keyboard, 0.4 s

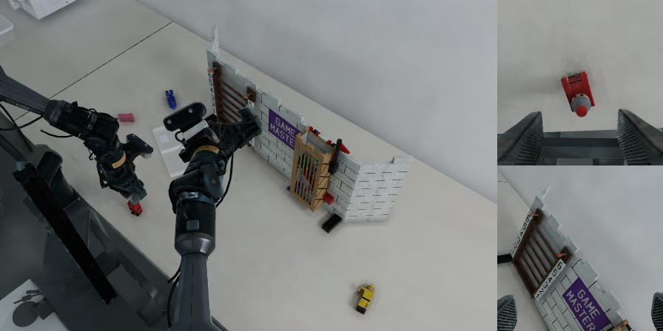R -47 633 591, 17 32 93, 85 -53 3, 100. L -306 916 621, 2 100 1, 75 -1 -66, 56. Camera 1010, -1 79 61, 100 1 0

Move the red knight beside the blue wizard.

L> d3 s1 q8 j2 x1
